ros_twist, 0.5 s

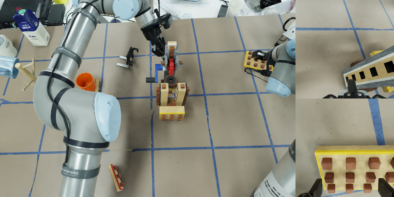R 706 -544 34, 47 -18 -87, 35 94 0, 84. L 686 -74 105, -50 -42 -76, -87 27 41, 0. Camera 177 -20 802, 42 4 -91, -2 -100 -5

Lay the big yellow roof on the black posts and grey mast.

right_twist: {linear: {x: 0.004, y: -0.003, z: -0.009}, angular: {x: 0.00, y: 0.00, z: 0.00}}
right_gripper: {position: 0.084}
left_twist: {linear: {x: 0.000, y: 0.000, z: 0.000}, angular: {x: 0.00, y: 0.00, z: 0.00}}
left_gripper: {position: 0.000}
